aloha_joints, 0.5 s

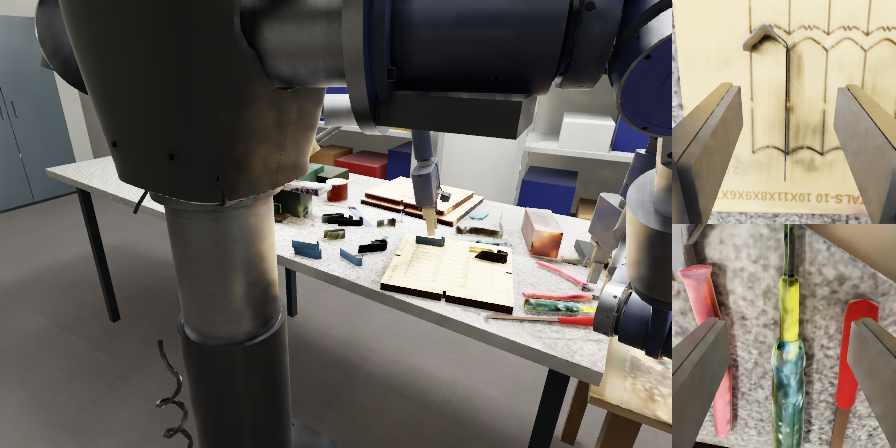R joints 123 -73 -67 -88 9 126 55, 490 -455 70, 0 7 -100, -89 -46 -3, 47. L joints 21 109 -40 -29 -45 80 21, 570 -70 71, 5 -20 -98, -97 -24 0, 37. Camera -393 -412 503, 76 51 -39, 56 -83 1
[0.359, 1.909, -0.696, -0.509, -0.790, 1.397, 0.362, 0.41, 2.140, -1.266, -1.178, -1.542, 0.152, 2.197, 0.962, 0.52]

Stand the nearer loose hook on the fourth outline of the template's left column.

[0.338, 1.869, -0.623, -0.571, -0.875, 1.419, 0.323, 0.40, 2.140, -1.266, -1.178, -1.542, 0.152, 2.197, 0.962, 0.51]
